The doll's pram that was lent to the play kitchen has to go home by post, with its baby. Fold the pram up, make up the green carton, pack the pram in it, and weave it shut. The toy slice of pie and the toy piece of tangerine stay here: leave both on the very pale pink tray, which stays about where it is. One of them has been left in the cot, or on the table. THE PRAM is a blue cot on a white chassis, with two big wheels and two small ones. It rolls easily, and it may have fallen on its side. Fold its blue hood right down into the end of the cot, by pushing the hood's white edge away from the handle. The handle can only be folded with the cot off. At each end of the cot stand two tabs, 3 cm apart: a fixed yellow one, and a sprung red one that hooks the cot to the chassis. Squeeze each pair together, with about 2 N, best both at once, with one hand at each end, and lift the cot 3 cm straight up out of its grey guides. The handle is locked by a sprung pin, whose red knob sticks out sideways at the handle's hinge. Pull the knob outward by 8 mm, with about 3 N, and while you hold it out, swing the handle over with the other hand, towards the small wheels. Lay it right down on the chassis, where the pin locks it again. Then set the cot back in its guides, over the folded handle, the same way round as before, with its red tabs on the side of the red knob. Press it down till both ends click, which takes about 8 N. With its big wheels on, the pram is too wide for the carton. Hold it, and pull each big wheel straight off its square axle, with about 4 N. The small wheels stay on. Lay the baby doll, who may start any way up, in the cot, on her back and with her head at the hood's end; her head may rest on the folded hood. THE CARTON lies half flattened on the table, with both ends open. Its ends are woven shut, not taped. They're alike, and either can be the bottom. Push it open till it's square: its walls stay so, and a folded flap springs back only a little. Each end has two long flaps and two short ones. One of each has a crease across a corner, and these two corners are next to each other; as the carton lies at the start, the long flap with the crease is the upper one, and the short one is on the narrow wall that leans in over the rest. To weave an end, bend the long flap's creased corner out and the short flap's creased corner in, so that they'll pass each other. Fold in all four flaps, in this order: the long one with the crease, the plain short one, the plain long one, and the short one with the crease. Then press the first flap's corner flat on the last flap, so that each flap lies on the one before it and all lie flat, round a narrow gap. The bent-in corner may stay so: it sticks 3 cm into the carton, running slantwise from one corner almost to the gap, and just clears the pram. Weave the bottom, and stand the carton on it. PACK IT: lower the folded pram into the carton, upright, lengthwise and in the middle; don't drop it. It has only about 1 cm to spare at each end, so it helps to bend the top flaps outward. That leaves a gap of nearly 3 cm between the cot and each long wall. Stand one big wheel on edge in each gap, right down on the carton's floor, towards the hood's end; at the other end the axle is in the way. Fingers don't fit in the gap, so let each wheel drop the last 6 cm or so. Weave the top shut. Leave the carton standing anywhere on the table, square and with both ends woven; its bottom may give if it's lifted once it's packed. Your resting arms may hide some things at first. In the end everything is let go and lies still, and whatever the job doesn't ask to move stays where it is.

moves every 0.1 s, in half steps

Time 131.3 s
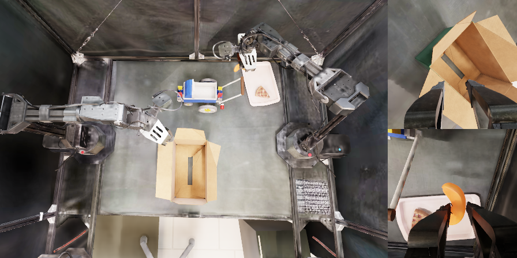C578 R551714365493600499485500599016 L479688283550586490565455439026

R556510493 L523484524506514494500
R555512488497496501490 L522486526507514493500
R564516482498492499490 L524488529508518491500
R577518476498492499490 L531488541509520489500
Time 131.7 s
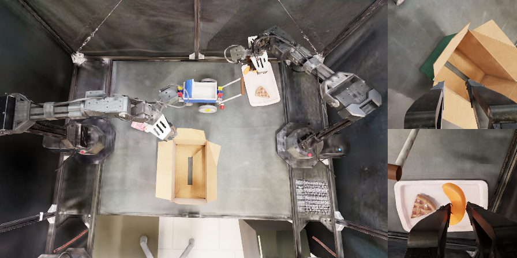C578 R562715363493600498480501598016 L482687288552585489556457429026

R555514485 L524488529505512492500
R554528490498496499490 L526492531508514491494
R560540488497492501490 L531496534509520489494
R567544488497492501490 L532498542510520488500
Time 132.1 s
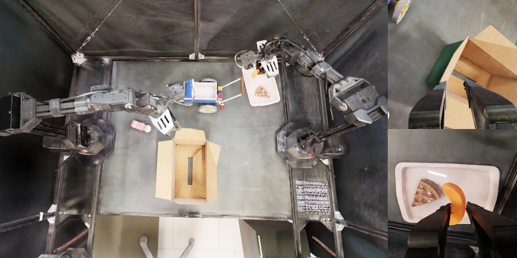C578 R572719361493600498476501597016 L486688293553584487545459420021

R550554511497496501490 L532502547510518488500
R529564533499494502490 L533504549511518486500
R515576543497494501490 L533508549512520484500
R512558526 L523500534508512488500
